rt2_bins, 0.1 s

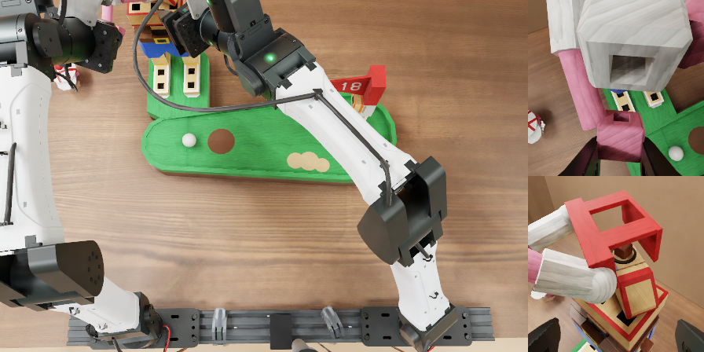R 499 158 300, 67 63 -38, 68 -73 -3, 70. L 440 265 298, 57 -18 -80, -34 -94 -3, 25. Camera 32 22 907, 28 1 -96, -1 -100 -1

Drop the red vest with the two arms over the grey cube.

0 128 128 128 128 128 128 74 128 129 127 128 128 128 223
